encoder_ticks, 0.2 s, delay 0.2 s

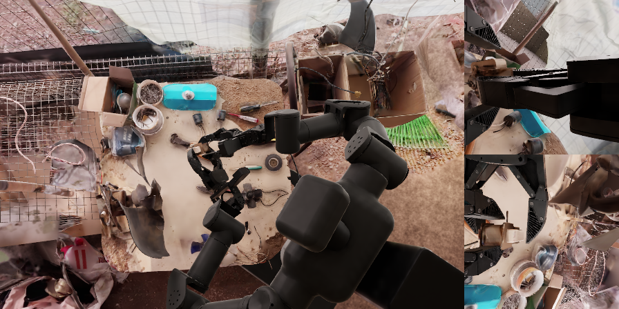R joints -12 -34 34 -136 -6 64 19, 445 -25 148, 56 54 -62, 81 -52 28, 41. L joints 137 141 88 -118 14 38 51, 459 -13 142, 91 -39 -12, -33 -54 -77, 85. Camera 216 101 1418, 10 -13 -99, -80 -60 0
1909,1658,2438,498,1976,2777,2268,41,3608,3648,3053,702,2210,2475,2625,85

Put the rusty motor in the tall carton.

1909,1648,2425,494,1968,2772,2278,20,3611,3637,3049,686,2211,2482,2630,86
